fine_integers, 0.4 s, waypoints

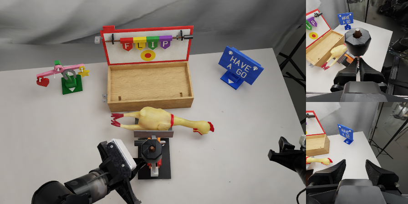R 232 -359 282, 76 -20 -62, -26 -97 1, 52. L 211 55 295, 37 -67 -65, -88 -47 -1, 6. Camera 94 30 899, 43 -4 -90, -9 -100 0
23175,-35880,28173,27067,-3471,13035,5161,21118,5493,29451,21584,-13051,10086,552

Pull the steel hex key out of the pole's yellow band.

23177,-35877,28171,27067,-3470,13034,5324,18373,9809,29522,21527,-13001,9905,0
